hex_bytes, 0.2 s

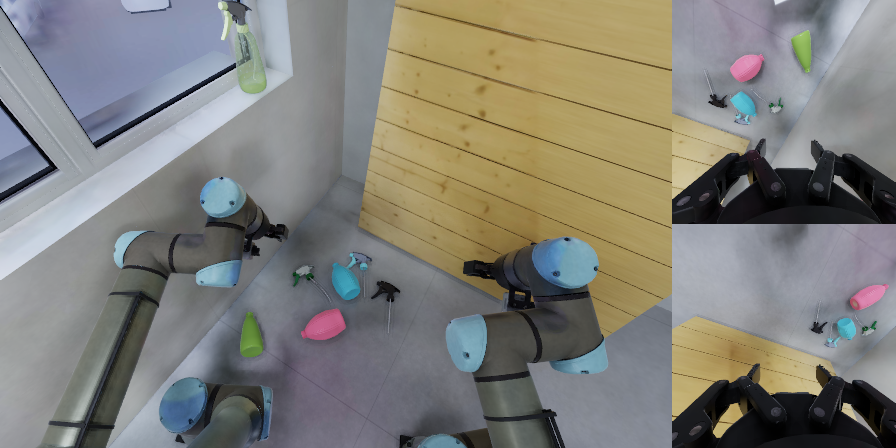R 375 678 404, 8 89 46, -98 -1 19, 88. L -179 713 543, 7 91 41, -99 1 13, 74. Camera 1099, 1 77 63, 100 -1 0

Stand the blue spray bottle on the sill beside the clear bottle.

8008008008008008000007A66C4A427DA8F97063E1
